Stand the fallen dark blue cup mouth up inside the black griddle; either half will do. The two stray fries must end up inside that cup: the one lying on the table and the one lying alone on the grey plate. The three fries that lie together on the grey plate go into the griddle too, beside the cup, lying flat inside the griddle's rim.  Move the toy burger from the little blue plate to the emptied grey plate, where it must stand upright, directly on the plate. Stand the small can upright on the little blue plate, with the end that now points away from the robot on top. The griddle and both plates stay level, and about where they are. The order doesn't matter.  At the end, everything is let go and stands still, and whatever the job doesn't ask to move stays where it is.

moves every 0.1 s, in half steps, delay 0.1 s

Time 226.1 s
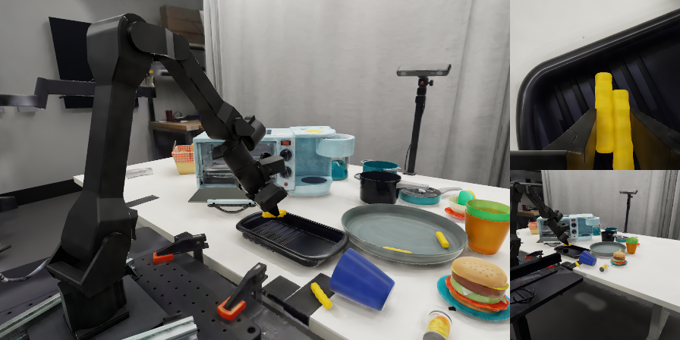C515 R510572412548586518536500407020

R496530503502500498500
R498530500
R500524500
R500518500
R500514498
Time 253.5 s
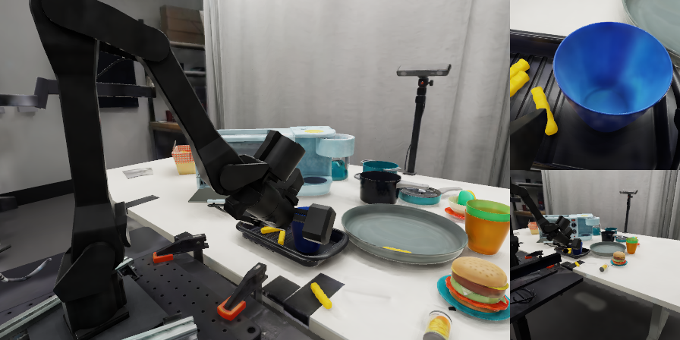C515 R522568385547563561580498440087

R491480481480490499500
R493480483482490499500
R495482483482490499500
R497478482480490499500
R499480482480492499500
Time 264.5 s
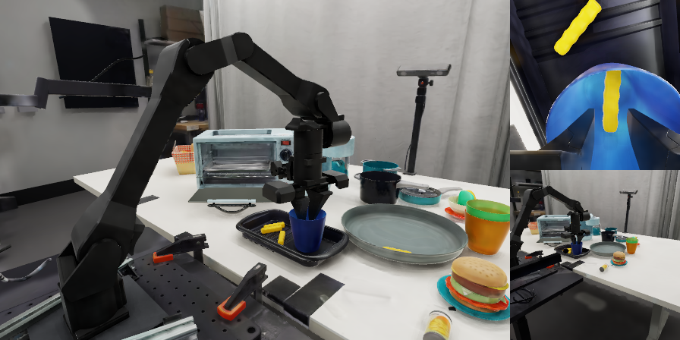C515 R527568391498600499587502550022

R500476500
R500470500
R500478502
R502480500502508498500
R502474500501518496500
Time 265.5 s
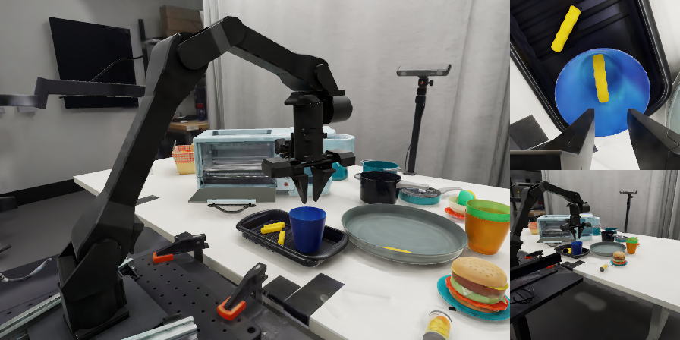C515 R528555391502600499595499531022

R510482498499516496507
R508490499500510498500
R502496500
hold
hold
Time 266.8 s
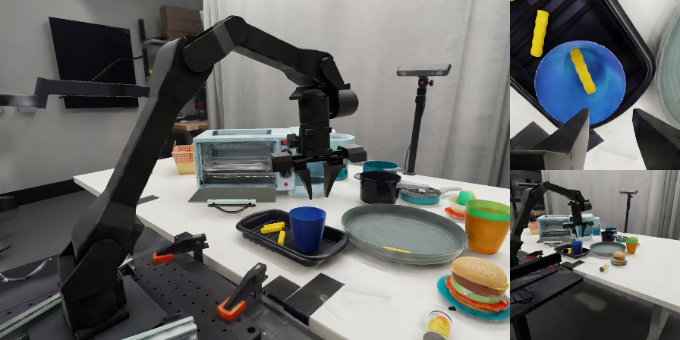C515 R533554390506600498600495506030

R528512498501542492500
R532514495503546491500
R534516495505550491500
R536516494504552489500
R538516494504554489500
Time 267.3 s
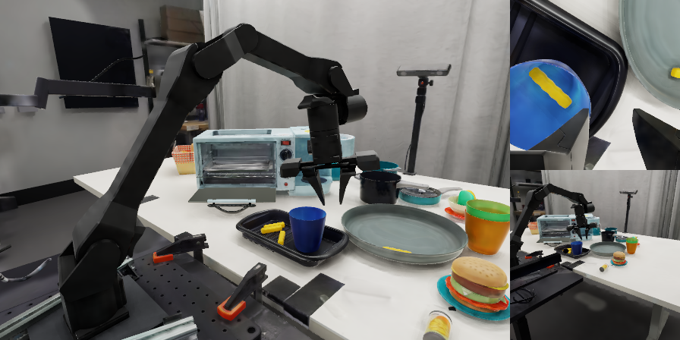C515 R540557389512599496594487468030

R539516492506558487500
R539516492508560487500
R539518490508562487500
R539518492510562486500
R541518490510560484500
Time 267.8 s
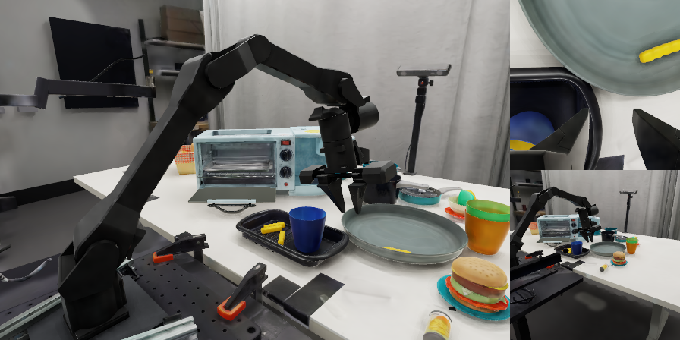C515 R549562387520598492564481426030

R539518490510560484500
R539516488512558486500
R537516490514558486500
R535516489512556484500
R532516487512554484500
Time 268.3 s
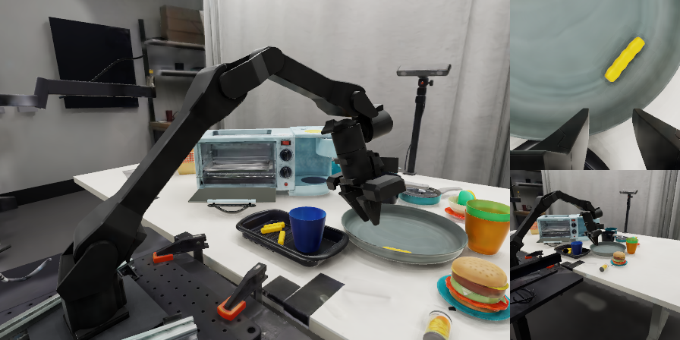C515 R558566384529595488517483403030

R531514489512550486500
R531512489512546486500
R527512490512542486500
R523510490512538488500
R519510493511534490500
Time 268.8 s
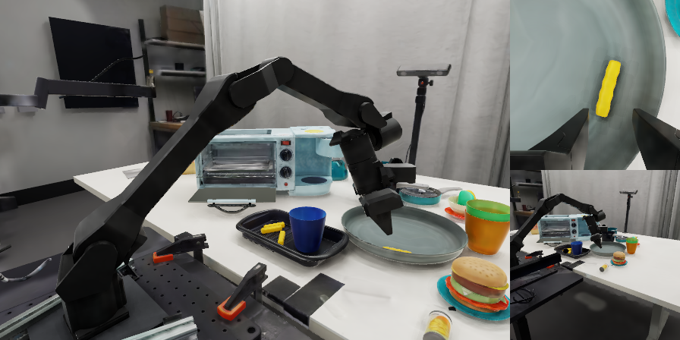C515 R565570382535592484476493403030

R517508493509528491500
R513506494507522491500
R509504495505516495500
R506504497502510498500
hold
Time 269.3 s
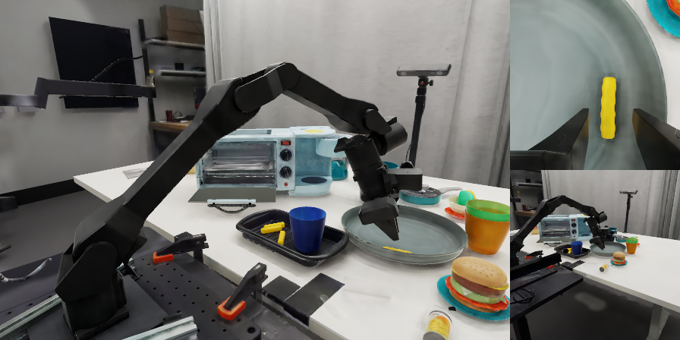C515 R568572380538591482456501410030

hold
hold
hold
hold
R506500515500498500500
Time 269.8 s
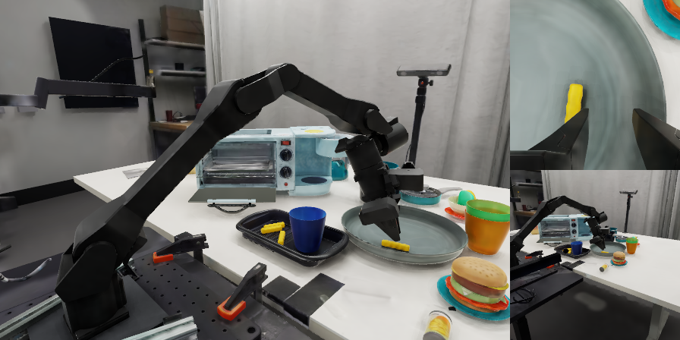C515 R569572380538591482455501411030

R514498540500494500500
R516496548502494500500
R508498527
R501500506
R500502498
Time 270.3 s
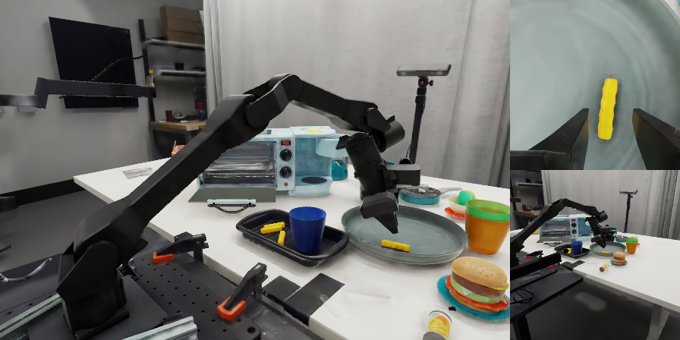C515 R571572387539591484458501409030

hold
hold
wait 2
R504510499
R508520499500498500500
R508524497
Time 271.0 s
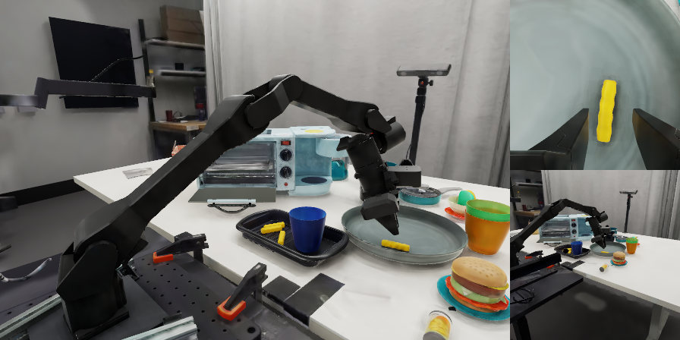C515 R571573387539591484458502409030

R504514497
R504514497
R506516497
R506518497
R504516497
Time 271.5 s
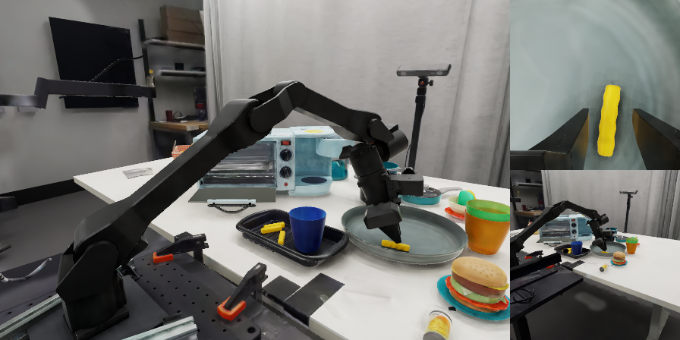C515 R573577386539591484458502409030

R502512500
R504512497
R504514497
R502508500
R502504500
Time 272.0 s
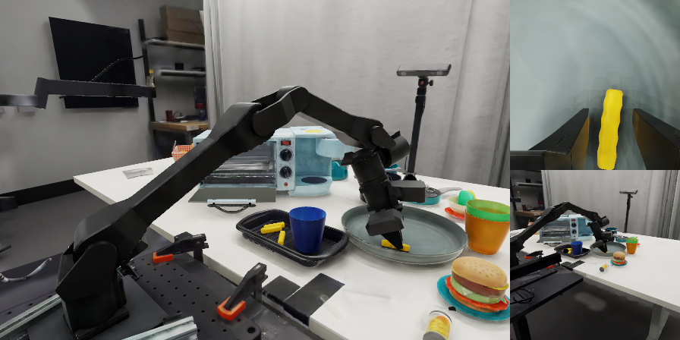C515 R573580386539591484458502409030

R500506500
R500504500500498500477
R500502500500498500477
R500500498500500500491
R500502500
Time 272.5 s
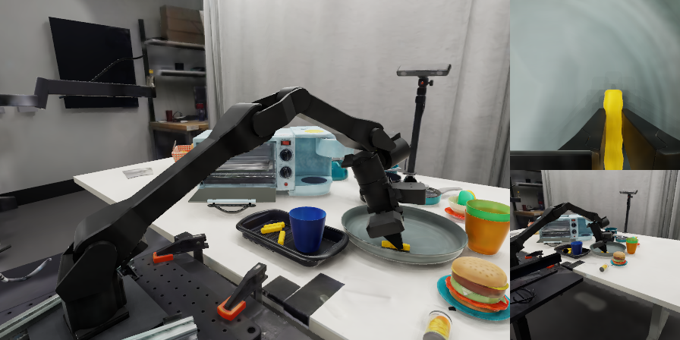C515 R574581386539591484459501409008

hold
hold
R498488500501498504500
R496476501501496508500
R494470501504496510500
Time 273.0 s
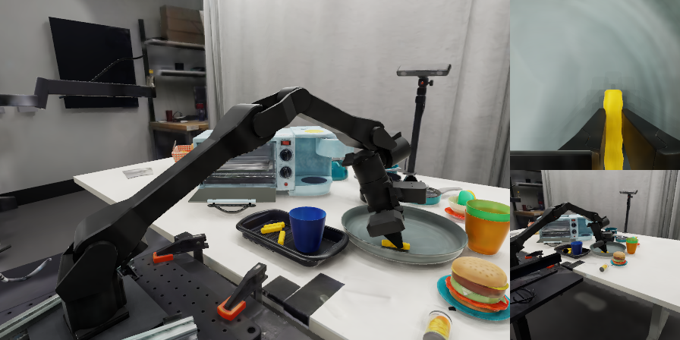C515 R573579386537591485459501409008

R498484500503496506500
hold
hold
hold
hold
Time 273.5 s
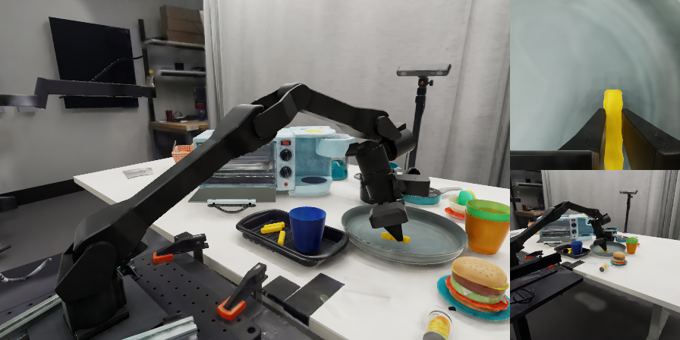C515 R573576386534593486461501408008

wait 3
R483490507503498504500
R436464518506494515500
R377434529511488529500
R333412530514482540500
R315412519515484544500
R333424506512488539500
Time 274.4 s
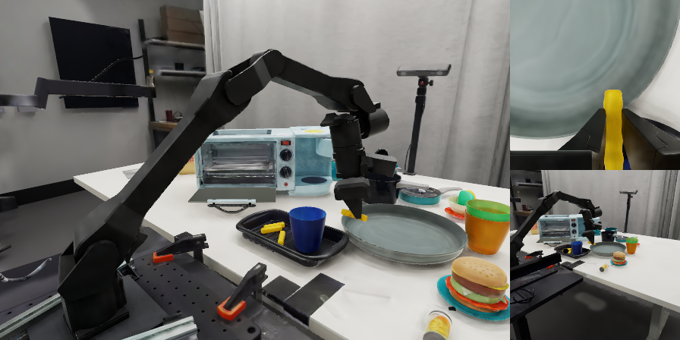C515 R548563391515599496469501405008

R386450498508492525500
R451480498504496510500
R490496500
hold
hold
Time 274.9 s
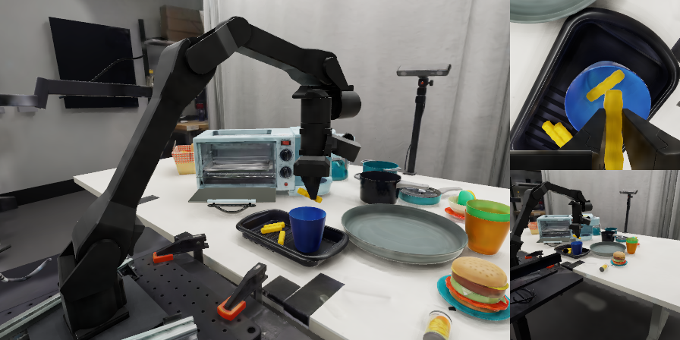C515 R529554391500600501473501404008

hold
R498510500
R494522501
R494522501
R496524501
R496526503
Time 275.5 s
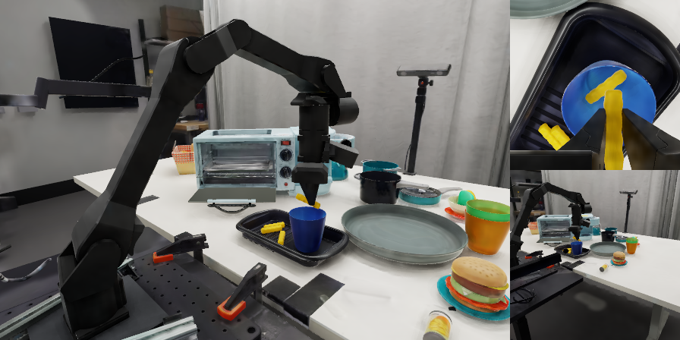C515 R528557391500600501474501403008

R496524501
R498524500
R500526500
R500524500
R500526500
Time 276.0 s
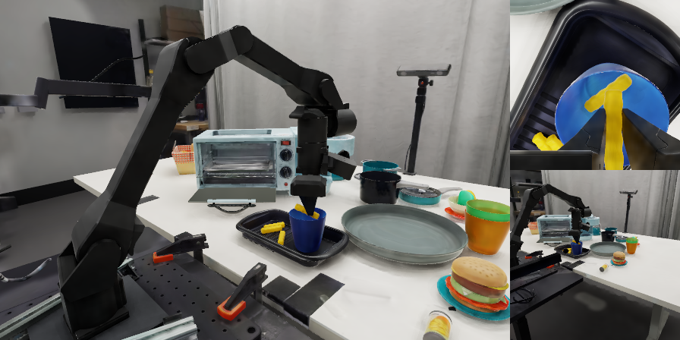C515 R527563391500600501474501404008

R500528500
R500524500
R500518500
R500516500
R500512500
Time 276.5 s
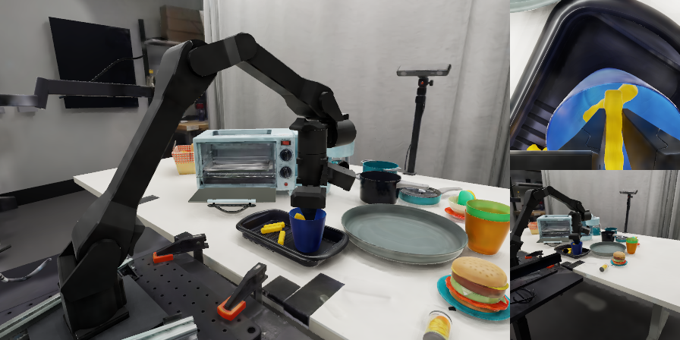C515 R527569391500600501474501404008

R498510500
R500506500
R500506498
R500504500500502500515
R500502500500500500515
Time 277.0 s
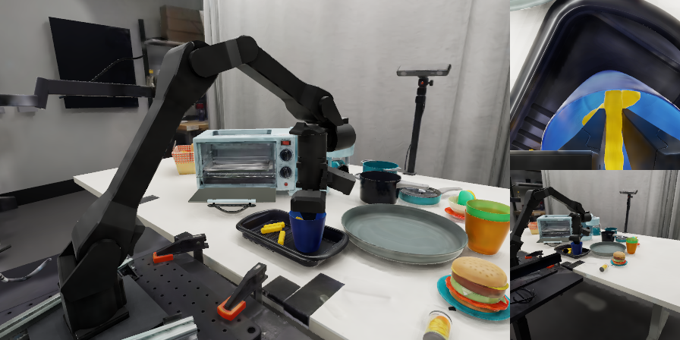C515 R527570391500600501474501404010

R500502500498500502510
hold
hold
hold
hold
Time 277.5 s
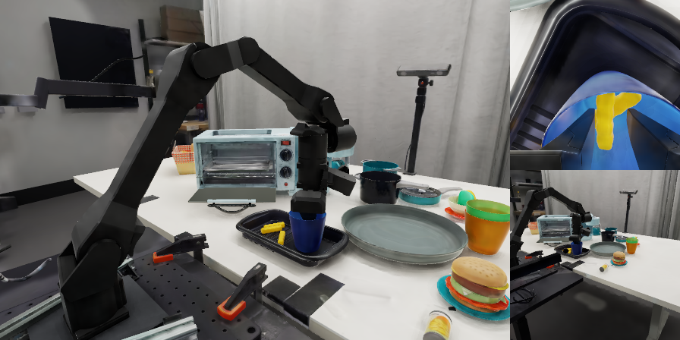C515 R527571391500600501473501404022

R498488500
R498476500
R500478500
R502476500
R502474500
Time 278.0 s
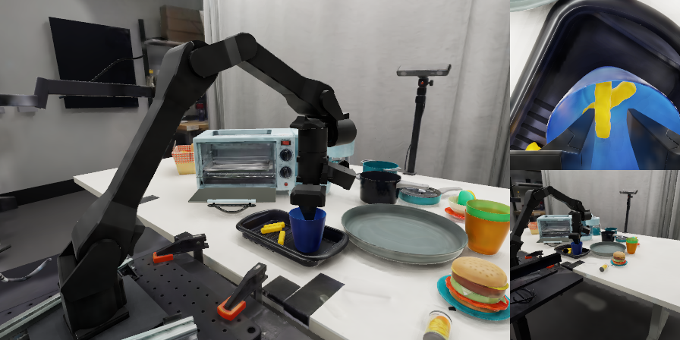C515 R527567391500600501473501404022

R500478500
R500478500501500496500
R502474500501502492500
R502478500499502494500
R506484497498502490540
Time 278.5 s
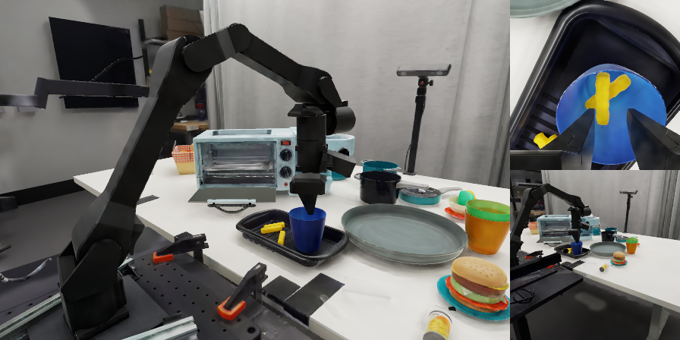C515 R528561391503600501473502404022

R507486495500504486540
R506490497500502490540
R502496498500502498529
R500498498500500500515
hold
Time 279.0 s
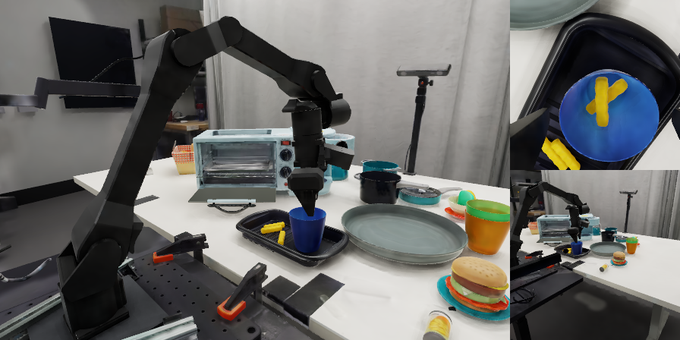C515 R528559391509600500471503404085

hold
hold
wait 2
R527502492499502494500
R595506461497506480500
R673510412492512463500
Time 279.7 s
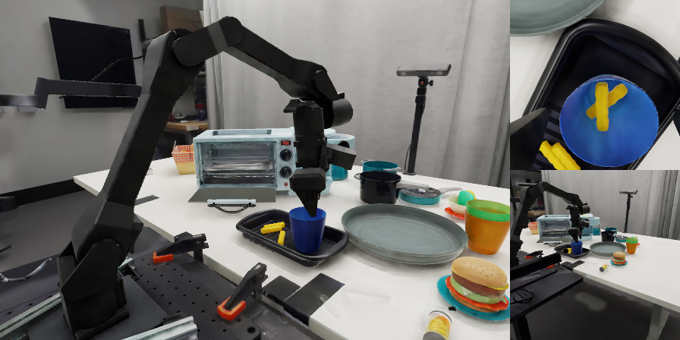C515 R532559389512599500471504404086

R719508359485516454500
R714502325478520453500
R671498325476520461500
R606498374482514474500
R542500447492506489500
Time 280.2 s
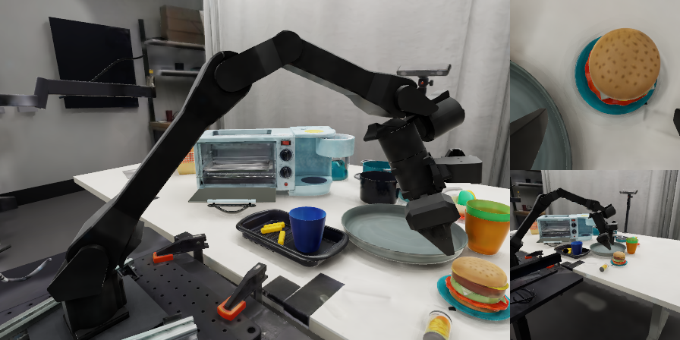C515 R578561353543588482459502409086

R509500493
R499500504
hold
hold
hold
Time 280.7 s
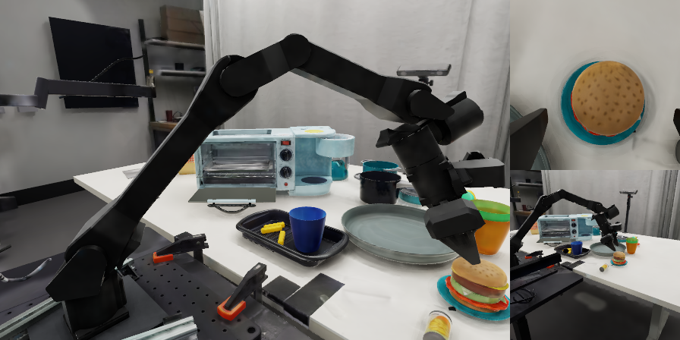C515 R581561350546587480458501409086

hold
R504512499
R509524495
R509526495
R509526495
R510526496
R509524495
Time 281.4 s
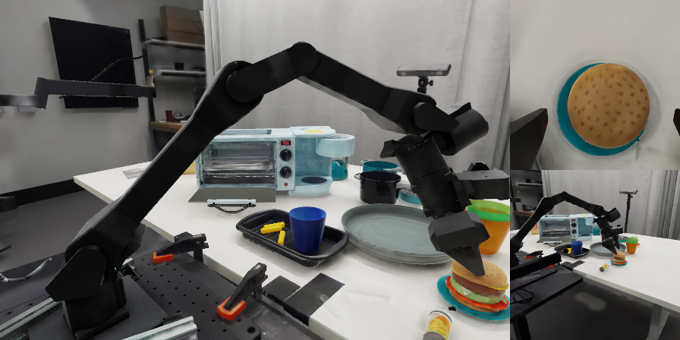C515 R583566349546587480457502410086

R509526495
R512526496
R510524496
R508518499
R506512497
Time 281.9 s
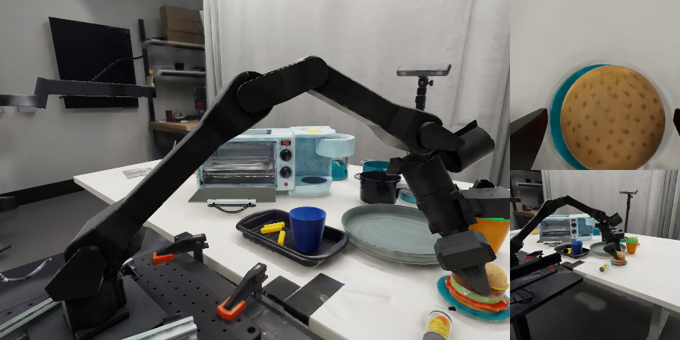C515 R585572348546587480457501410086

R504510497
R502506500
R502502500500500500471
R502502500500500500471
R500502500500500500485
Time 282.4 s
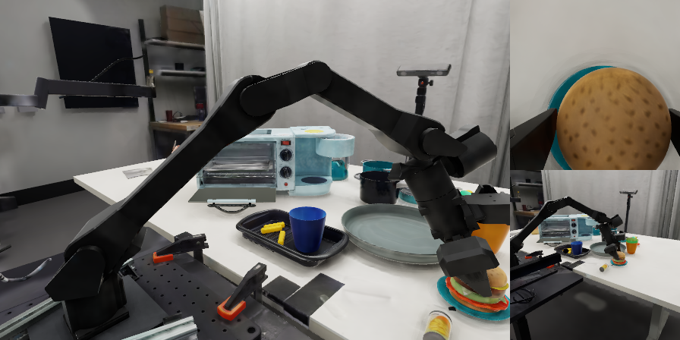C515 R586574347546587480457501410068

R498500502500498500494
R500500500500500500494
R500502500500500500494
R500488500500498500504
R498476500500496500500
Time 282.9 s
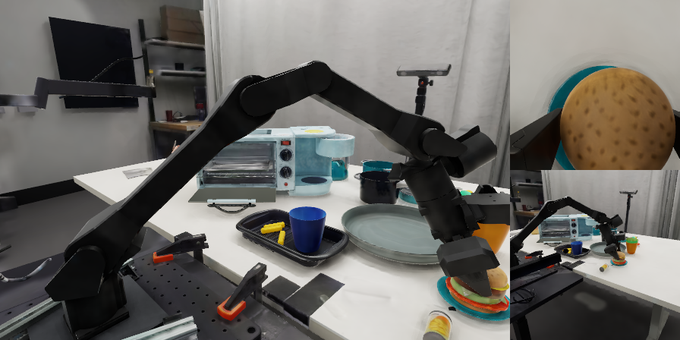C515 R586574347546587480458501409064

R500468502500494500500
R501468504500490500500
R499470508500488500500
R500470510500486500500
R498470512500486500500
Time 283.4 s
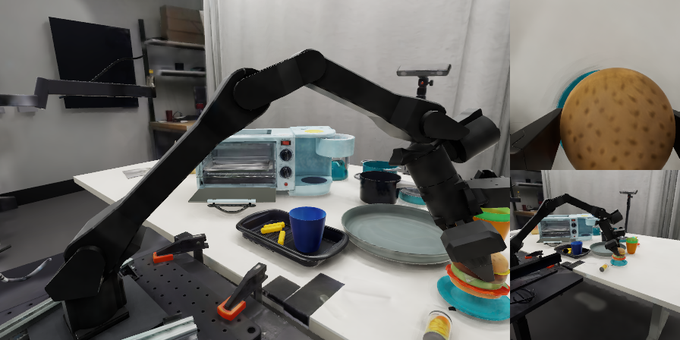C515 R585567348546587483464501407064

R499472516500486500500
R499472516500488498500
R500482512500492498500
R501492504
hold
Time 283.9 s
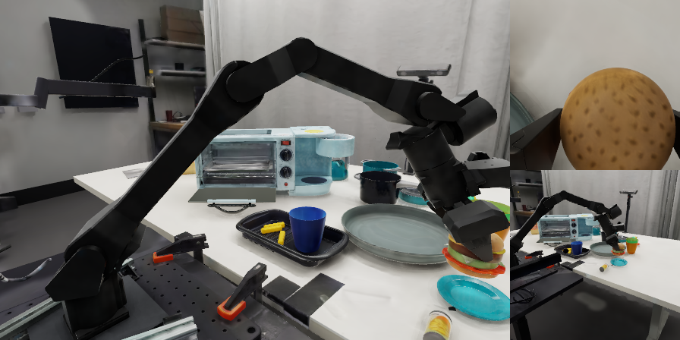C515 R585562351548587488473501404064

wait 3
R497502557500486500500
R479510679500456502500
R448516779500434502500
R439514744500440502500
R465506613500472500500
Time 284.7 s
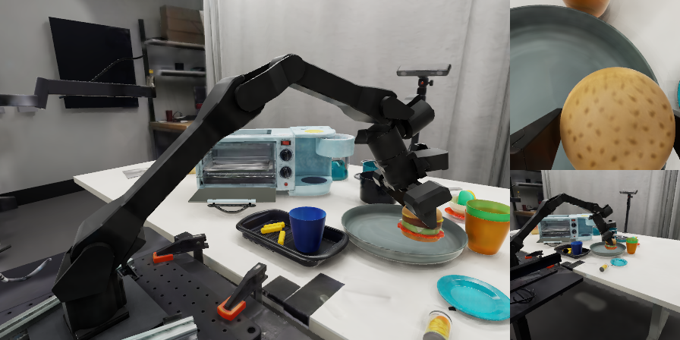C515 R579564388549587503504501400064

R496500515
R505498491
hold
hold
hold
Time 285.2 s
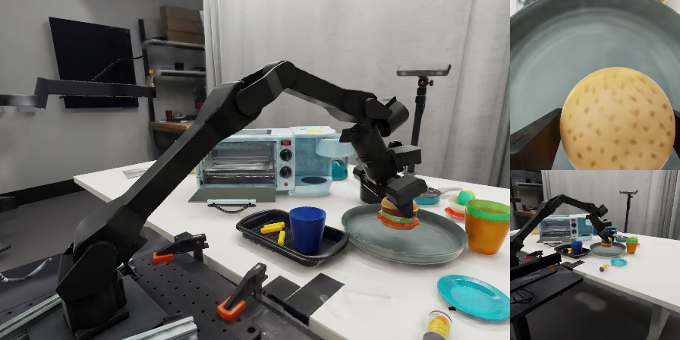C515 R577564395548587506511501401064

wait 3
R499512504
R499524508498502502500
R499522506
R499520504
R500522502
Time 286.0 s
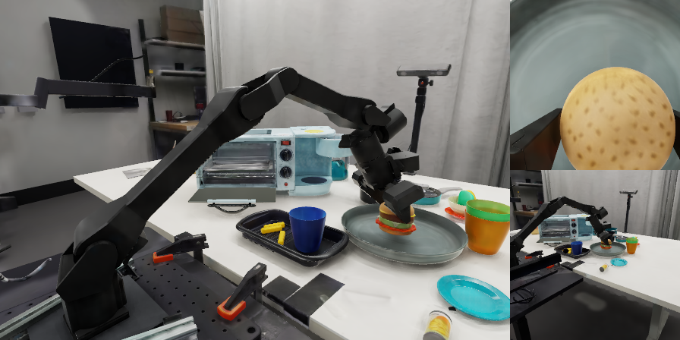C515 R576568397547588505510501400064

R500522500
R500516500
R502514498
R500512500
R500510500
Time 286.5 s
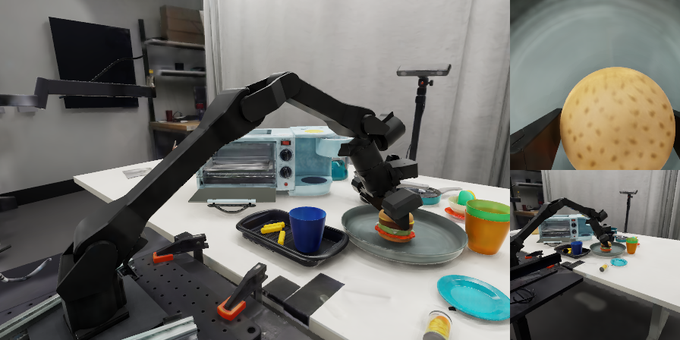C515 R576573397547588505510501400064

R500506500
hold
R500502500500502500523
R500502500500502500523
R500500500500500500514
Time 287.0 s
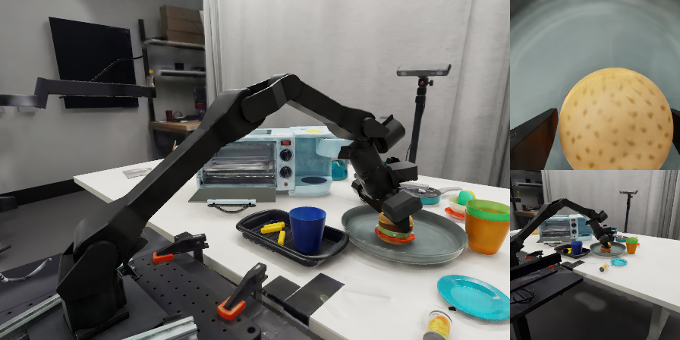C515 R576574397547588505509501400081

hold
hold
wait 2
R496490499
R490480498
R486472498
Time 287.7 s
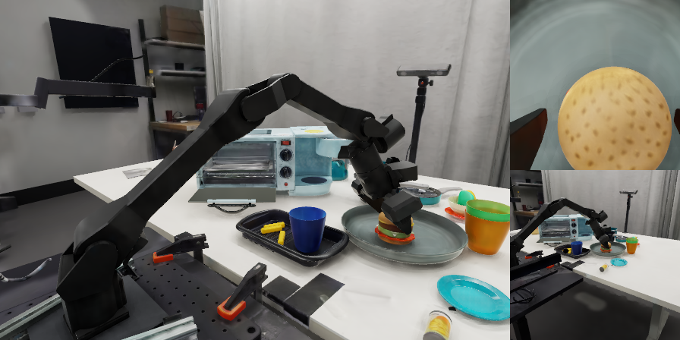C515 R576573396547588505509501400087

R490482500
R488484500
R488480498
R486474498
R490484500
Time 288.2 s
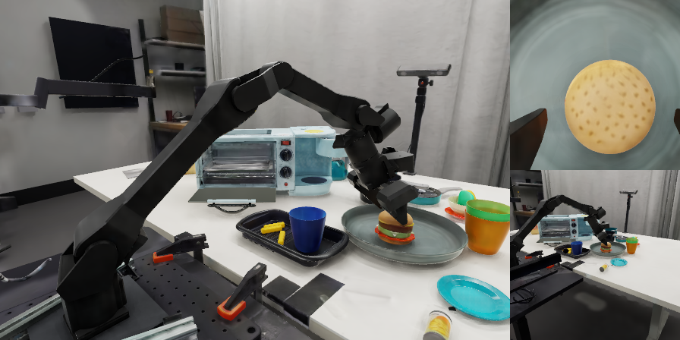C515 R573567396548588505509501400087

R490486500
R488480498
R486472498
R490484500
R492486499500500500462
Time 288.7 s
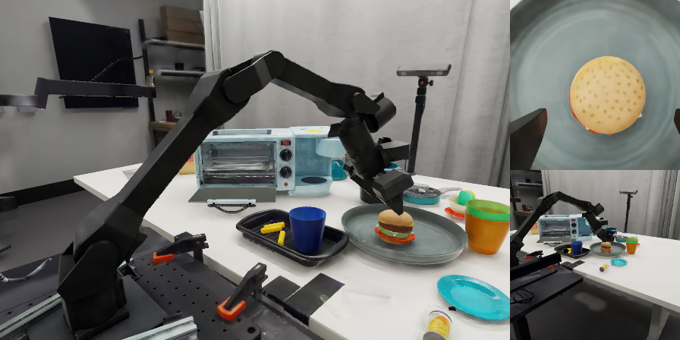C515 R570562396548588505509501400087

R492486499500500500462
R494490501500500500477
R496496501
R498500500500500500508
hold
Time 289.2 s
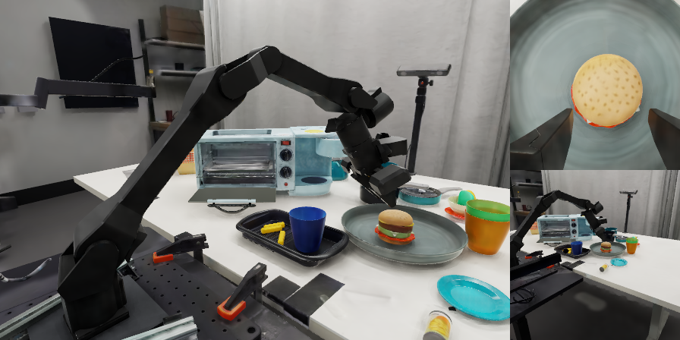C515 R569560396548588505509501400049

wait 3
R501502494498500500500
R503504481492496503500
R503510465485492506500
R505514444477488510500
R505522428472484515500
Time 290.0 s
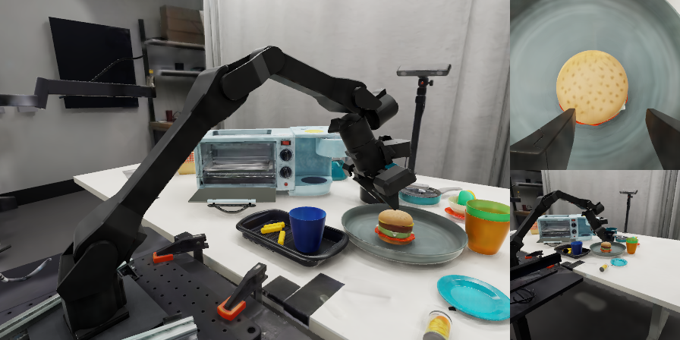C515 R570561391545589501513494401048

R503522417469478519500
R502522407465476524500
R498522399466474526500
R492522396466470530500
R486518395469470533500
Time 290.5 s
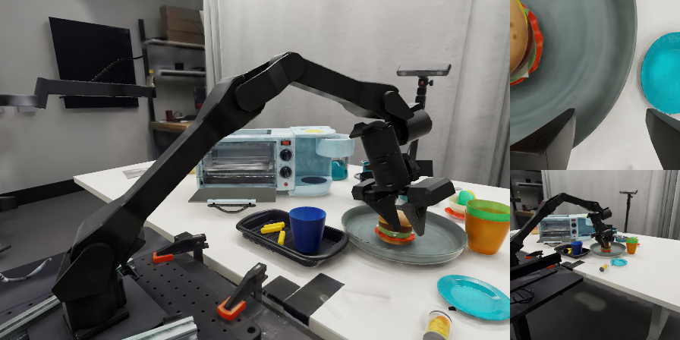C515 R570566369529594483535473411048

R482514398471470535500
R479512402475470536500
R478510408479470536500
R475506421483474535500
R477504431489478530500
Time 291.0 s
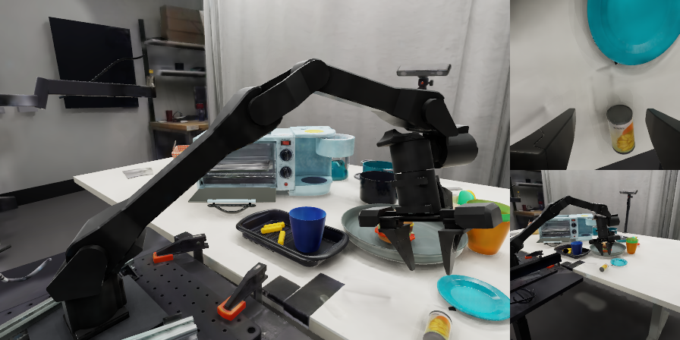C515 R565569344506594467565471430048

R479502445492482526500
R483502458495486521500
R490500475496492513500
R497500492499496504500
hold
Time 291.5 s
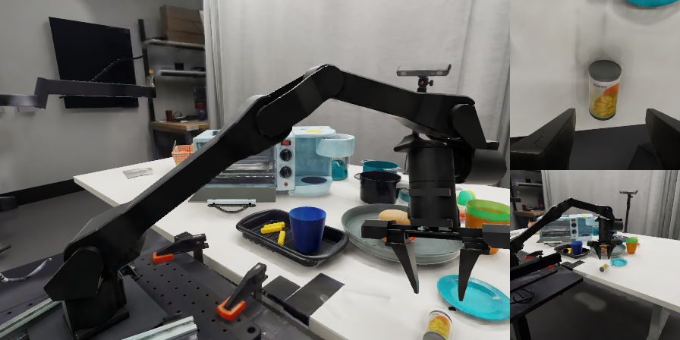C515 R561569333494592462578480440048

hold
hold
hold
R500510498
R499524494
R499530492
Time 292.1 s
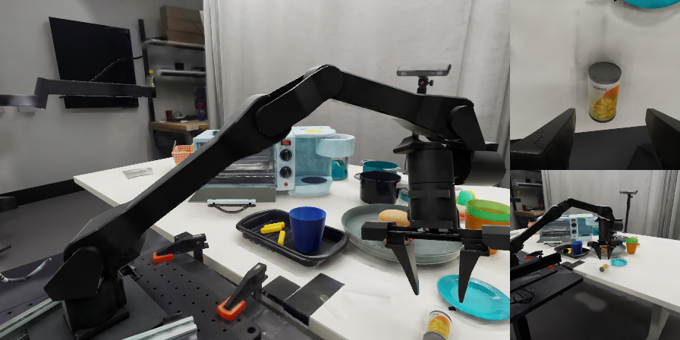C515 R561570333494592462578480440048

R499518494
R499518496
R501524494
R499530492
R499520494
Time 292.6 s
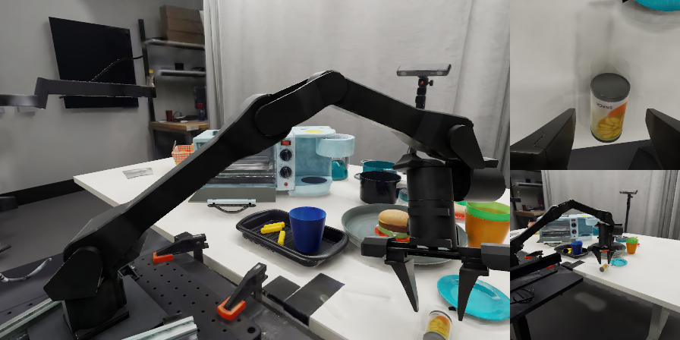C515 R561576332494592462578480440048

R499512494
R501510496
R502510498
R502506498
R500504498500502502470
